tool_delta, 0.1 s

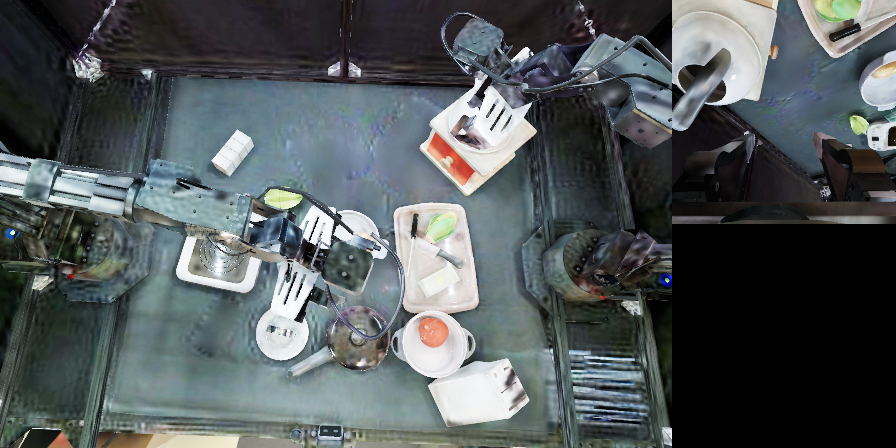R 210 552 339, -35 90 26, -57 1 -82, 61. L 15 587 84, 56 81 -21, 34 1 94, 33. Camera 799, 1 96 29, 100 -1 0

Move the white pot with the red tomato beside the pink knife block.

done
